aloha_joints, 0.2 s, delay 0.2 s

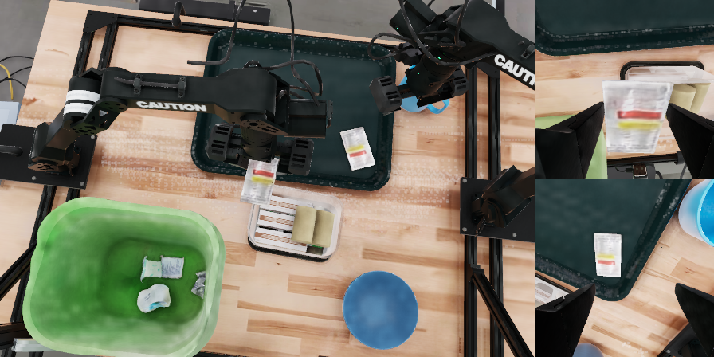R joints -40 91 76 -75 -10 25, 159 -237 158, -12 10 -99, 39 -91 -14, 74. L joints 4 125 124 -86 10 -81, -3 26 172, -17 -6 -98, -8 -99 7, 54. Camera -222 -1 953, 25 2 -97, 12 -99 1
[0.078, 2.183, 2.166, -1.492, 0.182, -1.420, 0.68, -0.706, 1.590, 1.324, -1.311, -0.168, 0.433, 0.92]

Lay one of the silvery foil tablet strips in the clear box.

[0.062, 2.203, 2.223, -1.522, 0.179, -1.443, 0.60, -0.706, 1.590, 1.324, -1.311, -0.168, 0.433, 0.93]
